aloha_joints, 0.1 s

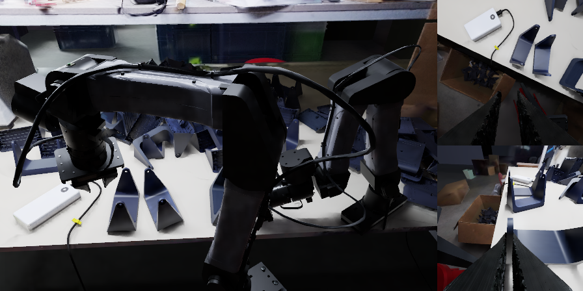R joints 64 106 16 70 3 1, 178 105 57, 47 81 -35, 87 -50 1, 9. L joints 38 81 81 -73 13 42, 251 383 218, 34 0 -94, -9 -100 -3, 28. Camera -252 432 616, 69 -46 -57, -55 -83 0
[0.669, 1.420, 1.405, -1.273, 0.222, 0.729, 0.30, 1.116, 1.846, 0.276, 1.220, 0.057, 0.025, 0.10]

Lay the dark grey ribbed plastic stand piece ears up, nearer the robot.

[0.669, 1.420, 1.405, -1.273, 0.222, 0.729, 0.29, 1.121, 1.841, 0.261, 1.246, 0.061, 0.033, 0.06]
